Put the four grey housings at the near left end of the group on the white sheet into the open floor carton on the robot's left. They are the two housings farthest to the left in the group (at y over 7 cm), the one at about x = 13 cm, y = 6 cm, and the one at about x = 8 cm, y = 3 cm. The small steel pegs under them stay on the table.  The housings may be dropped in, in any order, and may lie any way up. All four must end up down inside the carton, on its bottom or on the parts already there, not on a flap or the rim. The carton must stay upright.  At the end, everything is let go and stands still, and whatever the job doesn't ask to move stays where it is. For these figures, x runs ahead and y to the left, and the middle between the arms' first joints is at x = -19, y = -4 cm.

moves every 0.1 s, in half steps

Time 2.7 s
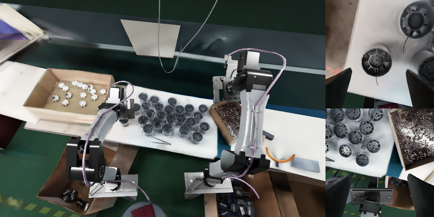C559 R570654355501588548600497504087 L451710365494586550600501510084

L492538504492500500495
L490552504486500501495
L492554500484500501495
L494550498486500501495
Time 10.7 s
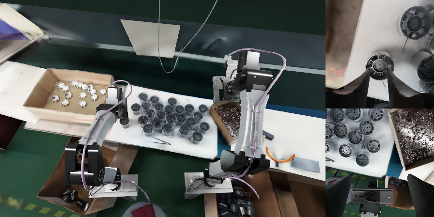C559 R570654355501588547600497504087 L450706365495584554600500510027

hold
hold
L500502498500500500508
hold
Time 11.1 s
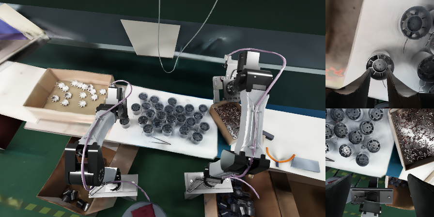C559 R570654355501588547600497504087 L450706365495584554600500510024

hold
L500502498500500500508
hold
hold
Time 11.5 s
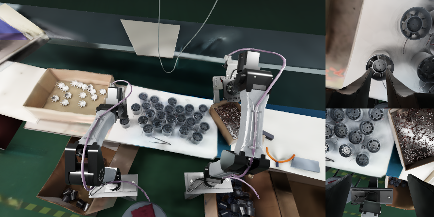C559 R570654355501588547600497504087 L450706365495584554600500510023

L500502498498500500508
L500502496
hold
L500502498500500500508
